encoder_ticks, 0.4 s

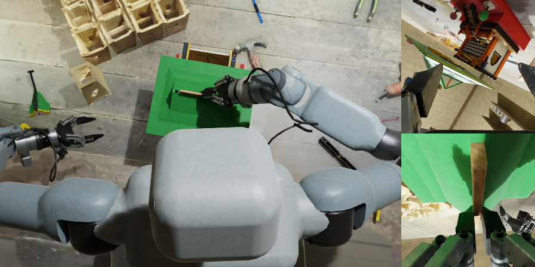R joints -37 37 -26 119 -150 37 29, 336 4 325, 14 70 -70, -98 20 1, 8. L joints 32 -18 66 -63 94 28 -70, 270 334 214, 24 -90 -38, 75 41 -51, 79. Camera 13 18 1544, 17 -1 -99, -3 -100 0
1630,2463,1747,3398,338,2467,2373,8,2415,1848,2796,1331,3116,2369,1252,79

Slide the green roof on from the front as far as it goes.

1679,2478,1686,3362,345,2447,2363,0,2415,1848,2796,1331,3116,2369,1252,80
